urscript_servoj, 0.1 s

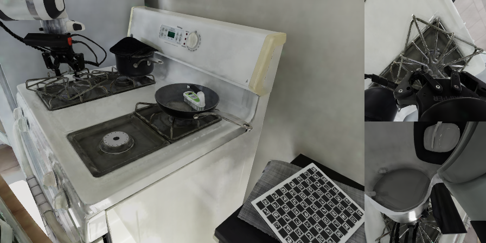R joints 29 18 14 -117 -7 135 10, 435 404 60, 0 0 -100, -60 80 0, 68. Camera 62 -462 403, 66 53 -53, 64 -77 4
servoj([0.5141, 0.3220, 0.2413, -2.0483, -0.1292, 2.3646, 0.1792])
rq_move(59)

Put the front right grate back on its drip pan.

servoj([0.5091, 0.3053, 0.2459, -2.0493, -0.1149, 2.3469, 0.1679])
rq_move(110)
